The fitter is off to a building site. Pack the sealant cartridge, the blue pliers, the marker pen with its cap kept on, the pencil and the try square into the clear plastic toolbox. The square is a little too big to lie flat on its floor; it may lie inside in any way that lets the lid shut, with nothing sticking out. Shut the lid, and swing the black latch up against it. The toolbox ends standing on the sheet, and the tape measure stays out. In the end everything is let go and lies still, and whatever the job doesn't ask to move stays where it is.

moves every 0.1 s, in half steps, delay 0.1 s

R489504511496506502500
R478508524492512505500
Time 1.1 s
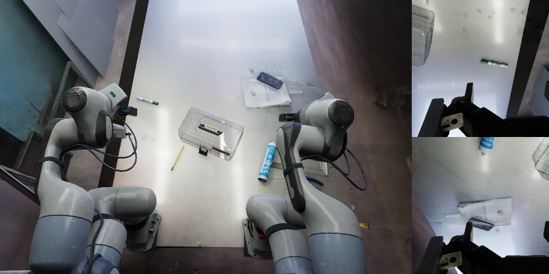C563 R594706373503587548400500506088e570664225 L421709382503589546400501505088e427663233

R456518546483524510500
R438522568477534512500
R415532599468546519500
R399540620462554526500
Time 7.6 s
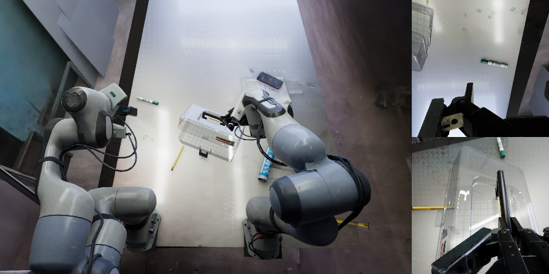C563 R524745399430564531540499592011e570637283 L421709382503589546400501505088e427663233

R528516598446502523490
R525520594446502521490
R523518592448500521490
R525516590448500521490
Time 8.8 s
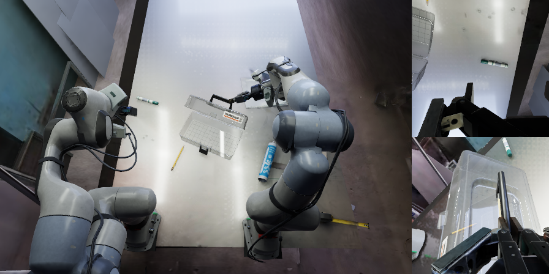C563 R535748426413548497531561573011e580650328 L421709382503589546400501505088e427663233

R499514506491498495490
R499514506492498497490
R498514504494498497490
R498514504
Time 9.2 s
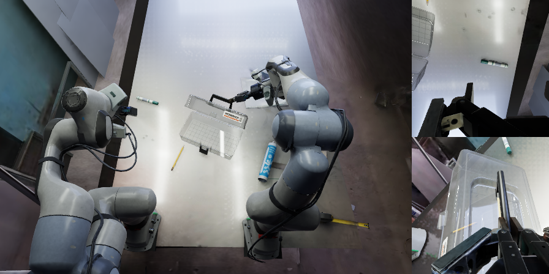C563 R535748426413549496532562572011e580650329 L421709382503589546400501505088e427663233

R500512502
R500512500
R500512498
R500512496
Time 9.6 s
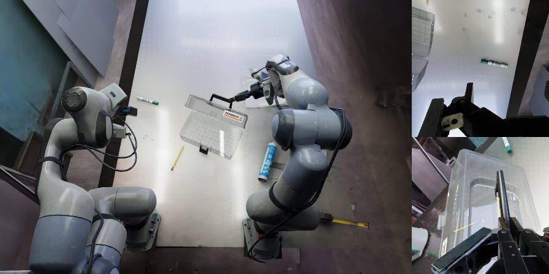C563 R535748427413550494532564570011e580651330 L421709382503589546400501505088e427663233

R500512496
R500512496
R500512496
R500512496
R500512496
R500512496
R500510496502500500535 L514516503492492499500
R500510496502500500535 L528532503486482499500
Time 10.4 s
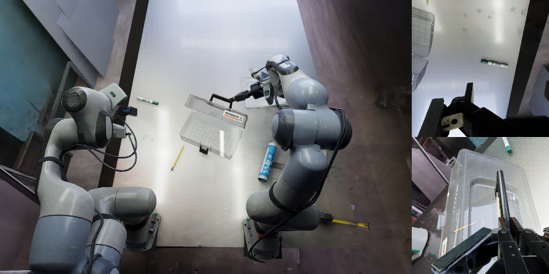C563 R535748427413550494532564570011e580651331 L421709382503589546400501505088e427663233

R500510496502500500535 L559566508469464495500
R500506498502502500524 L586594512455450492500
R517472514504502500512 L602614518447440487460
R533442527 L609622526440434482460
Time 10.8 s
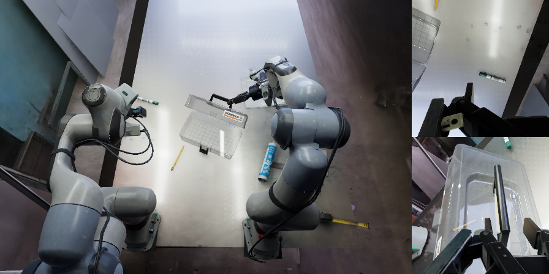C563 R534751427414550493532564569046e580652332 L430718381499594535401503488087e430658239

R548414544 L612622531439430476460
R557392549 L612622533439430470468
R585412504526504497500 L614620535442430463485
R606440456552508493500 L616620535446430459491
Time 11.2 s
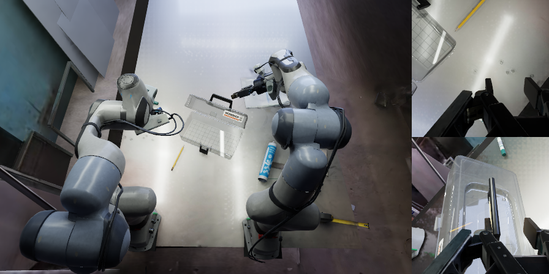C563 R539745432414551495533562571046e581652332 L445735382501599511409506458045e434645257

R623470406573508491500 L618618535451430454500
R628484371585512490500 L618618537457430452500
R610490355590512491500 L620620537463432449500
R594494352594512491500 L622620534467432449500
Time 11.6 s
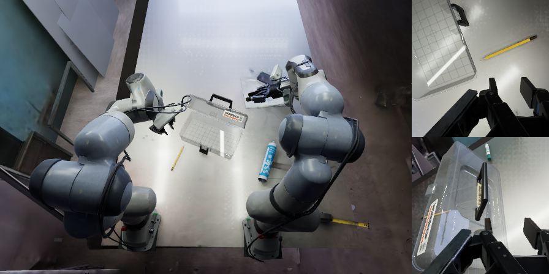C563 R559742426417554515536531588046e583645318 L464756385528595489435510425036e434637287

R550494350594508491500 L591612529476450464500
R512496352596506491500 L559604526484470479500
R466494353596504491540 L532568521493486489500
R440492353593502489540 L520532520497494492500
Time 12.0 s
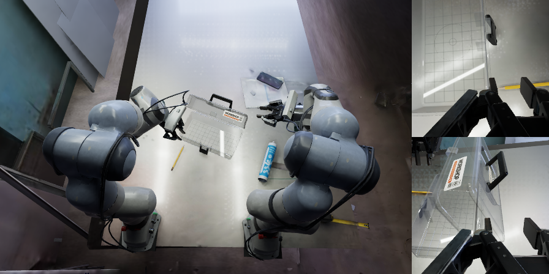C563 R569745408419546537537491592046e581639300 L476772387546588487456510411036e434638305

R424492397573502489540 L514506519501496494500
R422490439552504493529 L510494517
R446482477532506497516 L508492515
R468482497518504496500 L507494511
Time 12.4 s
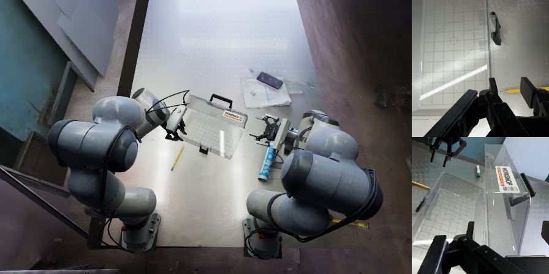C563 R560748391420532551534455583084e577637286 L478777388548587486459508409036e434639312

R488482505510506497500 L505496508
R499480508508508499500 L502498504
R501480508506508499500
R499480506506508499500
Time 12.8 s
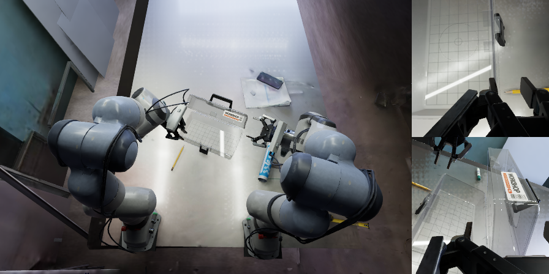C563 R556748390420530552533451581088e576637285 L478776390550586488459510409036e434639312

R498484502506506499500
R498488498
R499492494
R501498494
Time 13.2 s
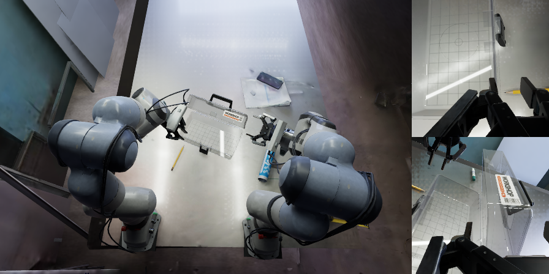C563 R555745391421529554535449578088e575637283 L479776390550586488459510409036e434639312

R504500498
R504502500
R504502502
hold
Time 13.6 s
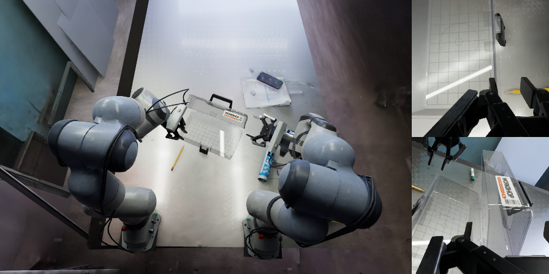C563 R556745390422529555536448578088e574637281 L478776390550586488459510409036e434639312

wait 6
R490504517496498502500 L505522506
R481508532494496503500 L507544511
R468514543492496503500 L510564517
R459520550492498503500 L514578521
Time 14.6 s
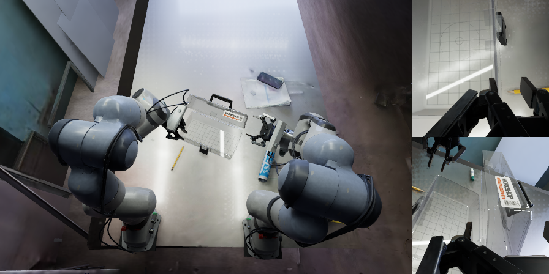C563 R555745391422529555535448578088e574637282 L479778390550586488460511409036e434640314

R453526551490498503500 L514574521
R452532547492498501500 L514564521
R467526535494498501500 L512542519
R484520524 L510522515
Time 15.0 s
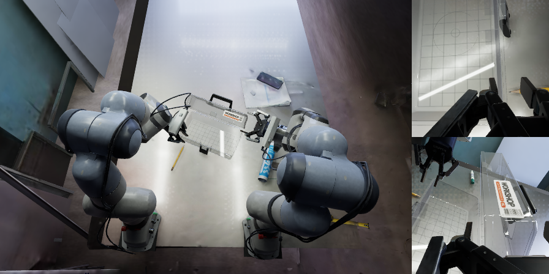C563 R548746396420529553535450579088e575637287 L479788391549586488459510409036e435643322

R498514516496500498460 L509504513500498500464
R503510512498502498460 L509496511502498500464
R501508512498502498460 L507490507500498500466
R501508510498502498460 L507488505500498500484
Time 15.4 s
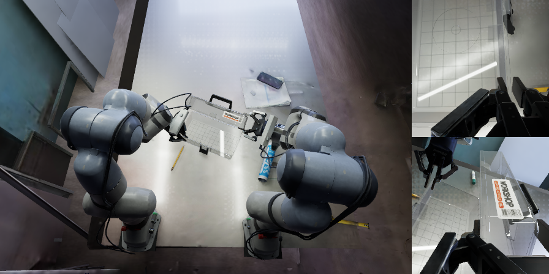C563 R547747398420529553535451580069e575637290 L479790392549586488459510409013e435644325

R513504533480500506460 L506488503500498500492
R524500556461500514460 L506488503500498500491
R536502583440500524460 L506488503500498500491
R546506602428498529490 L506488503
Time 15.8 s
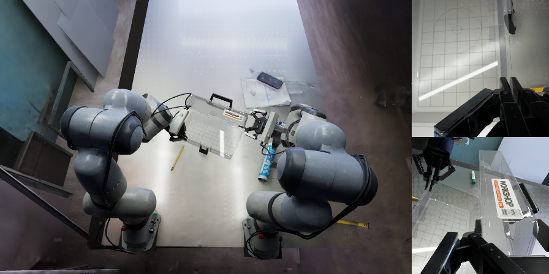C563 R548747399420530552537456582067e575637291 L479789393549586488460510409009e435644325

R549520610421498534490 L506488501
R549532614419498536490 L506488501
R547548610417498538490 L506488501
R546560606417496538490 L506488501
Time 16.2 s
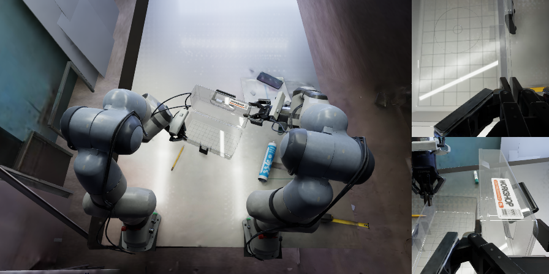C563 R555746415415535540542497591067e581641308 L479789393549586488460510409009e435644325

R542574598417496538490 L506490501
R539586591417494536490 L506492499
R531592575421492534490 L506494497
R526594562425490531490 L506496497
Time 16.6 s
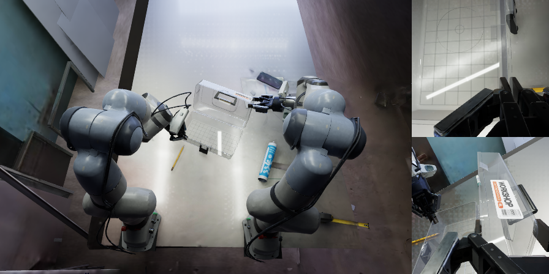C563 R562753430409530529540539583067e589651328 L480788393549586489461510409009e435644325

R513574535446490521490 L504498496
R503554512467488509490 L502500496
R495534492482488502520
R492522483490488497520
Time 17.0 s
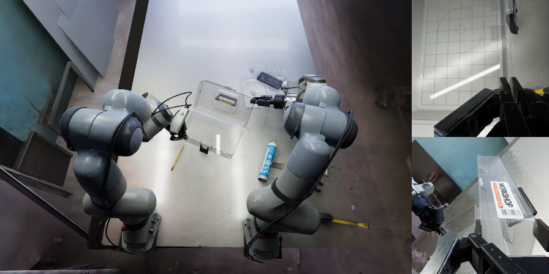C563 R565761439406524524533563570067e594664342 L480788393549586489461510408009e435643324

R490518479493488495521
R490516479494488497514
R522502482494492499500 L492502501
R557488482496496498500 L490502501
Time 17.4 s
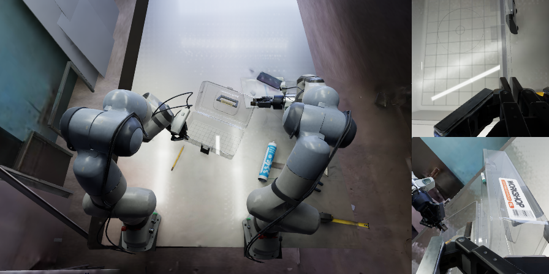C563 R564763437405526519532563571088e595665342 L481788393549586488460510409009e435643324

R596474475496494498500 L490502501
R624464470498494498500 L490502503
R600472438507460485500 L490502503
R565488407515426470500 L490504503
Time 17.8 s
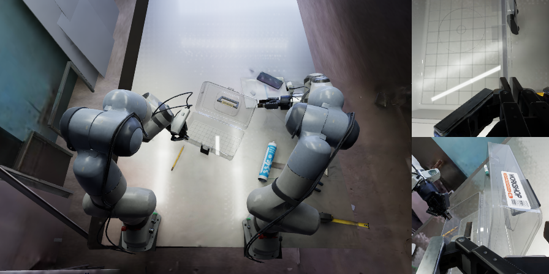C563 R572762433405528515530563572088e597665342 L481788393550586488460510409009e435643324

R528506391526400457500 L490504503
R503516389534388453500 L492504503
R491522388544384454484 L494504503
R488518381548384457484 L494504501
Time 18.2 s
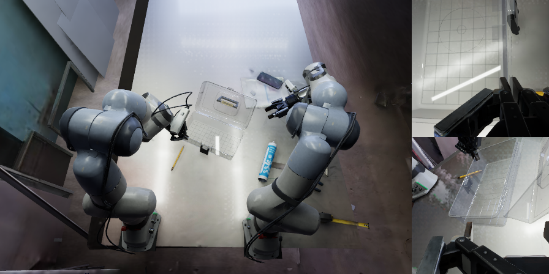C563 R582761415414545477506553584088e597665342 L481788393550586488461510409009e435643324

R492510372557386464485 L496504500
R493506364565388470500 L496504500
R500504353572390479500
R507504343577390485500
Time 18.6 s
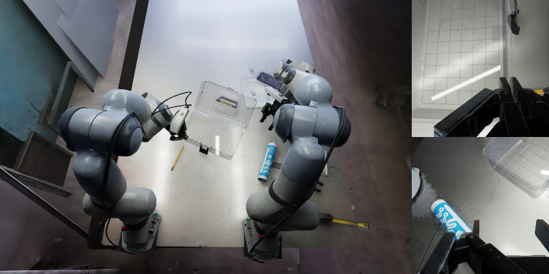C563 R581767397457573447455533583072e584655335 L480788393550586488461510409009e435643324

R529502340580390494500
R547502343583390502500
R541522367565418506500
R530544395547446508500
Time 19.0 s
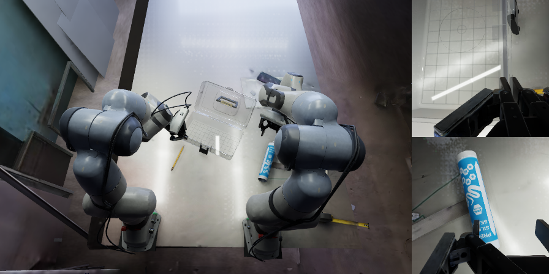C563 R586770380487592462415510552072e577641309 L480788393550586488461510409009e435643324

R516538432527472505500
R511528465514486503500
R509512489508494501500
R508502499508496501500 L502502498
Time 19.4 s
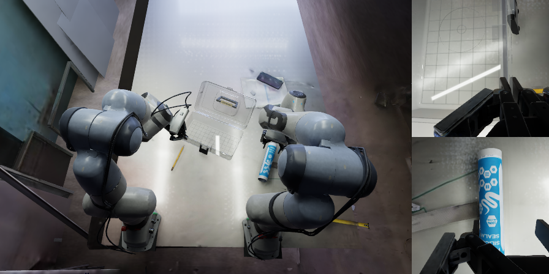C563 R588775369490596473408502538072e576637294 L480788393549586488460510409009e435643324

R508498499506498501500 L502502498
R508498499506498501500
R508498495
R505498493
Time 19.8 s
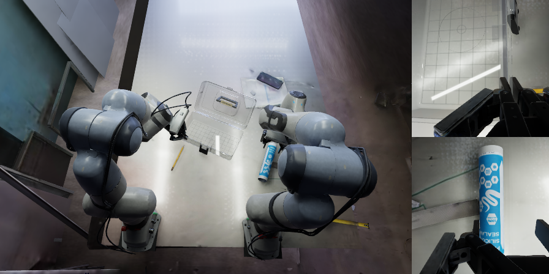C563 R588775370491596474407501537072e576637294 L480788393549586488460510409009e435643324

R501498494
R497496494
R496494496
R496496498
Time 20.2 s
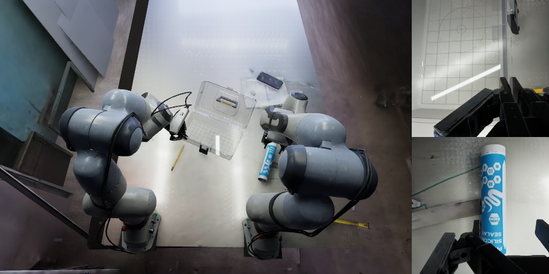C563 R589775369490596475407500537072e576637293 L480788393549586488460510409009e435643324

hold
hold
hold
hold
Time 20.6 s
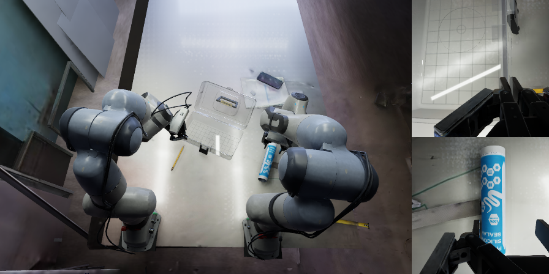C563 R589775369490597476407500537072e576637292 L480788393549586488460510409009e435643324

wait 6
R502526498
R505548493
R509582485
R512610481
R510614479
R508608479
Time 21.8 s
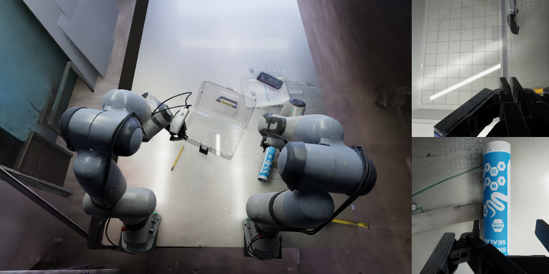C563 R589784366491597477407500537072e577638297 L480788393549586488460510409009e435643324

R505586485
R503568490
R501548494
R500536496
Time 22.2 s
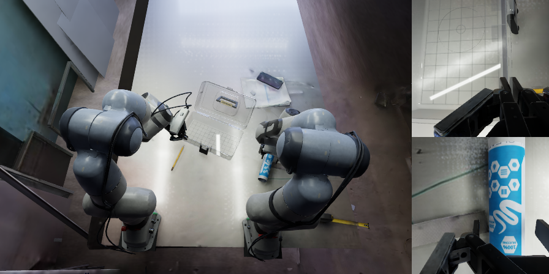C563 R590796364491597476407501537072e578640308 L480788393549586488460510409009e435643324

R500522498
R498514500
R498510500
R498508500
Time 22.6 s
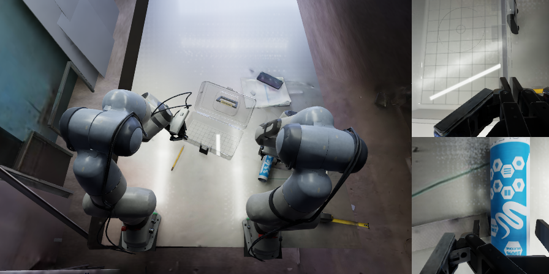C563 R590799363491597475407501537072e579641311 L480788393549586488460510409009e435643324

R498508500
R498508500
R500508500
R500508500
R500506500
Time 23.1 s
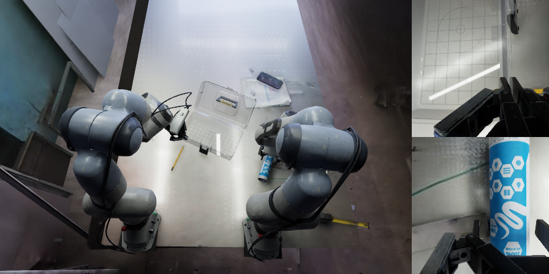C563 R589800363490597476407500537072e579641312 L480788393549586488460510409009e435643324

hold
hold
hold
R500496504
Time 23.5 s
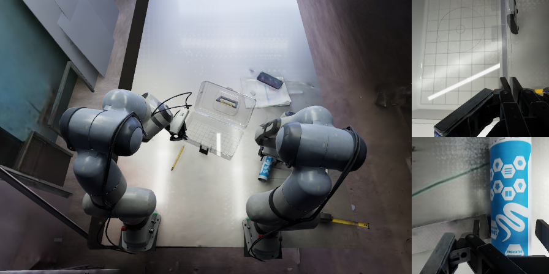C563 R589800363490596476407500537072e579642313 L480788393549586488460510409009e435643324

R500496504
R500496504
R500496502
R500496502
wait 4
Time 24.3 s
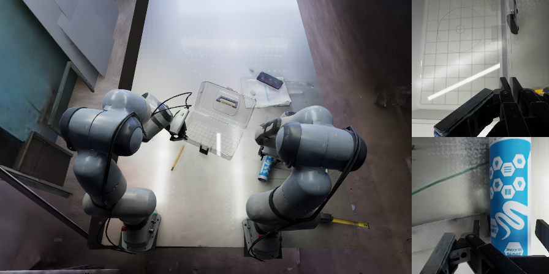C563 R590800363490597476407500537072e579642313 L480788393549586488460510409009e435643324

hold
R500496498
R500494498
R500496498500502500460
R500498498500502500460
R500498498500502500460
R500498498500500500460
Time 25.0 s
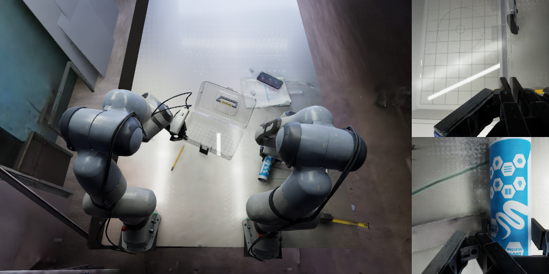C563 R590800363490597476407500537055e579642313 L480788393549586488460510409009e435643324

R500498498500500500460
R498498498500500500460
R501470506500500500460
R505442512
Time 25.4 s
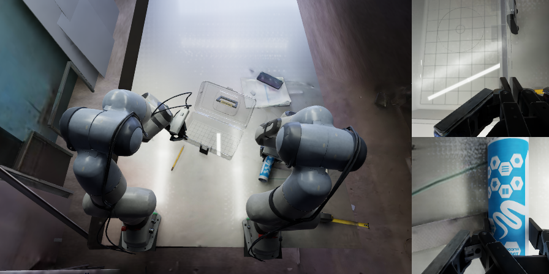C563 R590800363490597476407500537048e579642312 L480788393549586488460510409009e435643324

R490410523498510498490
R477386534499520494490
R432384541497546488490
R392394545494568482490
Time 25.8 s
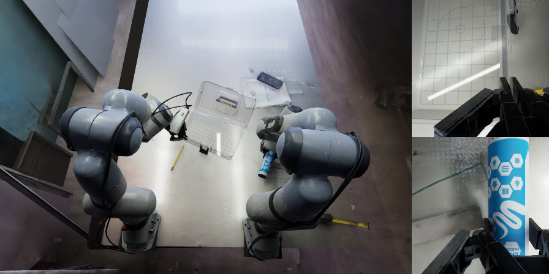C563 R588791367488596475410500543048e578640306 L480788393549586488460510409009e435643324

R357410542488582483490
R339422544486588483490
R337430544485590485490
R344434547483590488490
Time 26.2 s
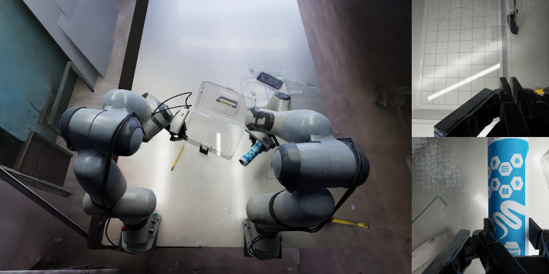C563 R568778373486596476434509574048e573638298 L480788393549586488460510409009e435643324

R346440547481592490490
R346446549479594492490
R344466549477594494490
R342484551476594496490
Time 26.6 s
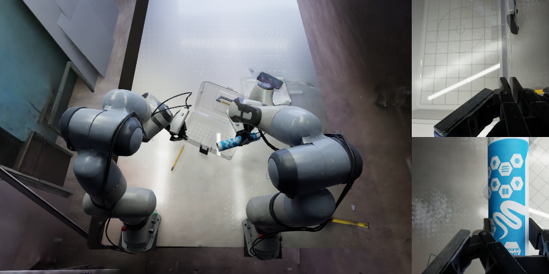C563 R544769379479595477475518595048e570638298 L480788393549586488460510409009e435643324

R340512552474594501490
R338534554474594503490
R368572551478578502490
R398600544482560502490
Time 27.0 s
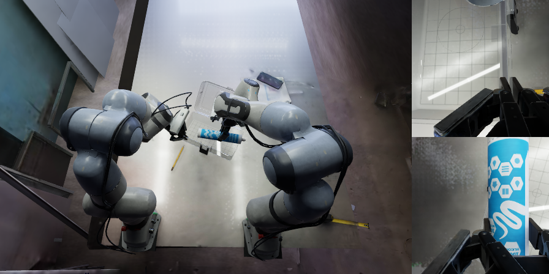C563 R523767384469592478515527595048e568639302 L480788393549586488460510409009e435643324

R439622534488538499490
R468634527492524499490
R482616522494514499490
R486594519496510498490
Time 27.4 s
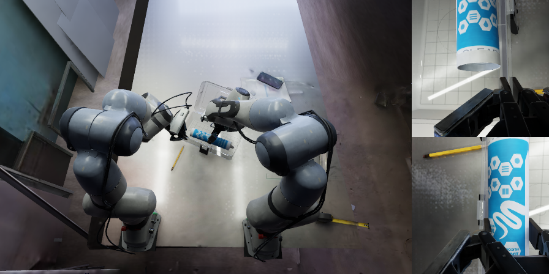C563 R512784387463591480537534587048e564644317 L480788393549586488460510409009e435643324

R486570517
R484554518
R485534515
R485520513
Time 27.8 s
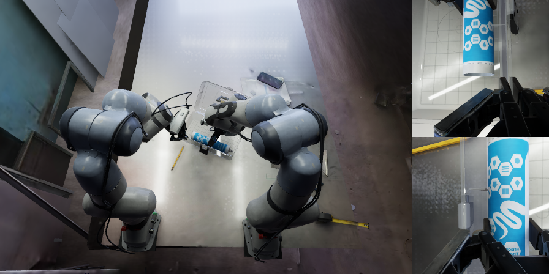C563 R511795388463591479539535585048e563649326 L480788393549586488460510409009e435643324

R487510511
R487506511
R489506509
R489508509
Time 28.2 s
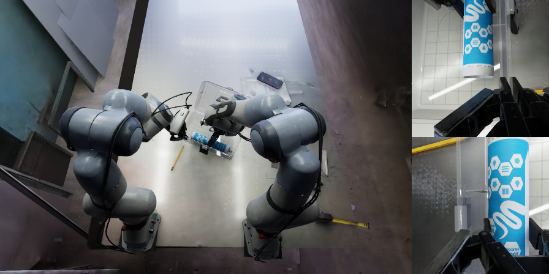C563 R511796389463591480539535585048e563650328 L480788393549586488460510409009e435643324

R491508507
R494508505
R500508504
R504506504
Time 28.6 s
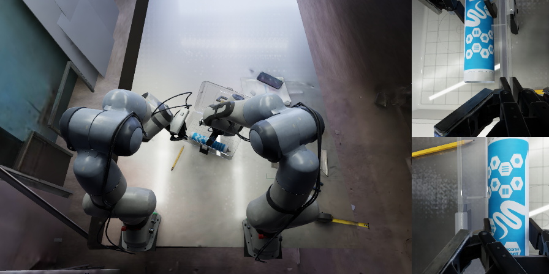C563 R509796389463591480539534585048e562650328 L480788393549586488460510409009e435643324

R504502504
R504500502
hold
hold
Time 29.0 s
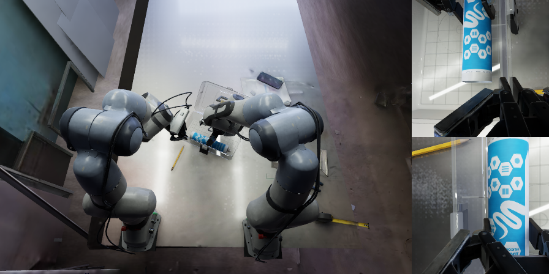C563 R510797390463591481540535585048e562651329 L480788393549586488460510409009e435643324

hold
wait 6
R502496498500500500514 L500500500500502500521
R502496498500500500509 L498500500500502500521
R502496498500500500509 L500470500500502500521
